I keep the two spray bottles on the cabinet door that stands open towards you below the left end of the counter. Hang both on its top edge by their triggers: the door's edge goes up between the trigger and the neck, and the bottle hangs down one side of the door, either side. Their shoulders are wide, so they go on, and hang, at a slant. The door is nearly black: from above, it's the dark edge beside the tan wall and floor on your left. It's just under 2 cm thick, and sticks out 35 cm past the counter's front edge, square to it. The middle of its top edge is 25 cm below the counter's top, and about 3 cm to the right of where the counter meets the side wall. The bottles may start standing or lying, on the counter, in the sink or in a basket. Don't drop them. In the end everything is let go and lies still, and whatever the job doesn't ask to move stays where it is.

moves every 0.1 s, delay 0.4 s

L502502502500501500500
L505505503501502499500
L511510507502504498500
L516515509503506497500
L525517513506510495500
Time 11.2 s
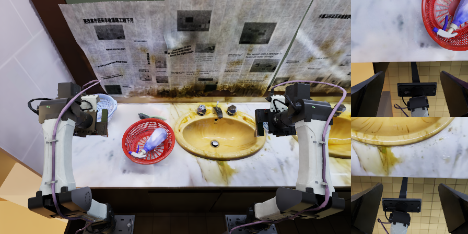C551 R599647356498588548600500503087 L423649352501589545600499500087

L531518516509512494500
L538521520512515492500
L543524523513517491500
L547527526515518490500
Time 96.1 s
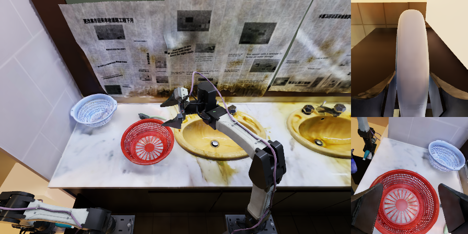C551 R489639373401505489488476596087 L338789288471596500499499600045

L500523499
L500523499
L500523499
L500524499501500499490
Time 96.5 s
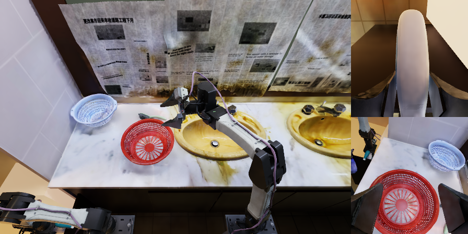C551 R489639373401505489488476596087 L337791288475597500499500600045

L500525499
L500524499
L500521499
L500518499
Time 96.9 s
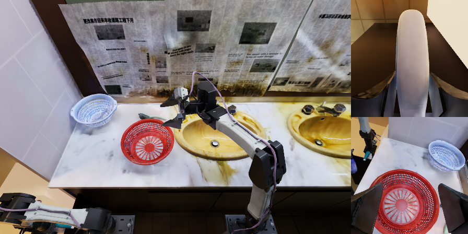C551 R489639373401505489488476596087 L337793288477597500499500600045

L500516499
L500516499
L500516499
L500514500
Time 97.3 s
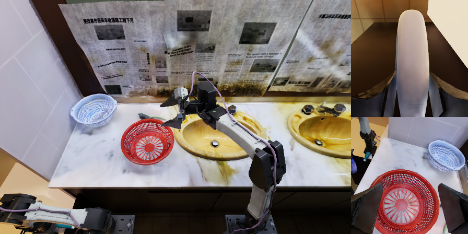C551 R489639373401505489488476596087 L337796288478597500499500600045

L500511501
L500500500500500500490
L500500500
hold
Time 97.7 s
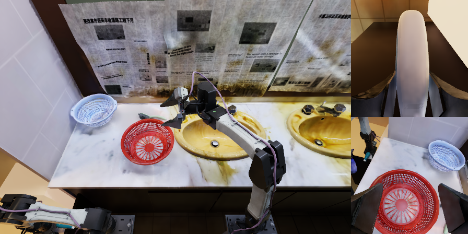C551 R489639373401505489488476596087 L338797288479598500499500600046

hold
L499500500500500501526
L499500499500500501526
L499500500500500501523
hold
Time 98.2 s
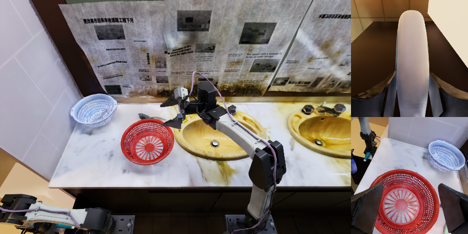C551 R489639373401505489488476596087 L338797288479598500499500600046

hold
hold
hold
L497498500500500501516
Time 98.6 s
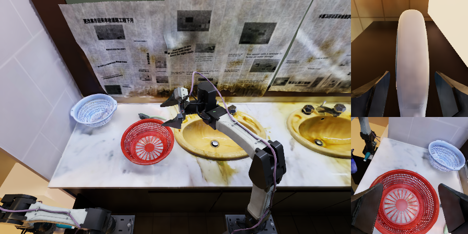C551 R489639373401505489488476596087 L338797288479598500499500600070

L496495499500500500516
L492489499500500500511
L488483500
L484476500
L478468500
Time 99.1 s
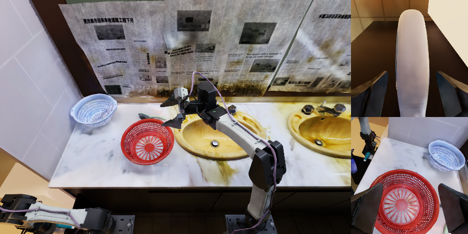C551 R489639373401505489488476596087 L338797288479598500499500600076

L472456501500500504500
L470447500500500504500
L470444500500500504500
L473446499500500504500
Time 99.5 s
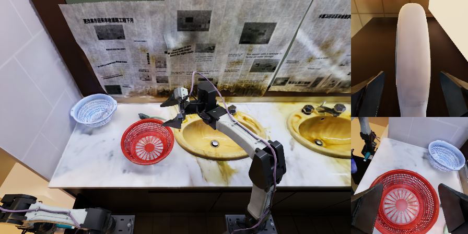C551 R489639373401505489488476596087 L339797288482598500499500600086

L480454499
L483459498
L485466498
L485470498
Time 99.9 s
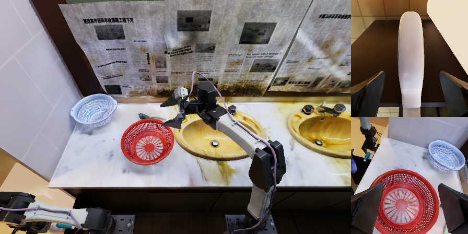C551 R489639373401505489488476596087 L334787289481598500499500600086

L485474498
L484476498500500504500
L482477498501500504500
L481477498501500505500
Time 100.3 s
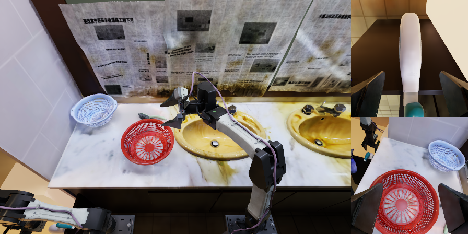C551 R489639373401505489488476596087 L333780289481598500499500600086

L481478498501500505500
L479477499501500506500
L480480499500500506500
L485486500500500504500
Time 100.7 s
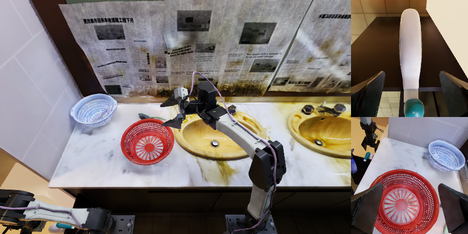C551 R489639373401505489488476596087 L334779289483599499499500600086

L493495500
L501501499
L505504499
L504503499
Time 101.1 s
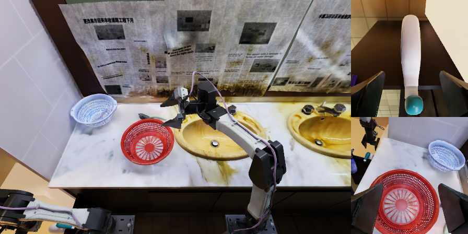C551 R489639373401505489488476596087 L330774288479598500498500600086

L502503499
L502503499
L502503499
L502503500
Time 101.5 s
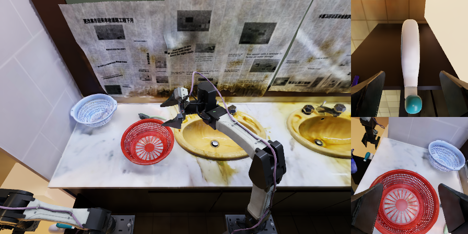C551 R489639373401505489488476596087 L328773288478598500498500600086

L502503500
L502503500
L502503500
L502503500
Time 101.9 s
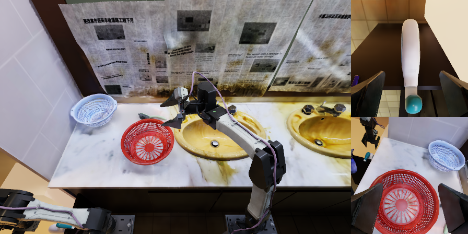C551 R489639373401505489488476596087 L328773288478598500498500600086

L502503500
L502503500
L502503500
L502503500
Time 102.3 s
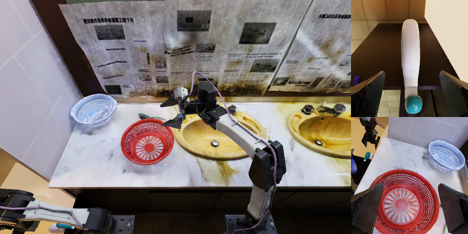C551 R489639373401505489488476596087 L328773288478598500498500600086

L502502500
L502502500
L502502500
L502503500
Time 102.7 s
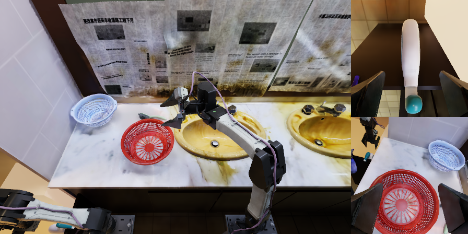C551 R489639373401505489488476596087 L328773288478598500498500600086

L502502500
L502502500
L502502500
L502502500
L502502500
L502502500
L502502500
done
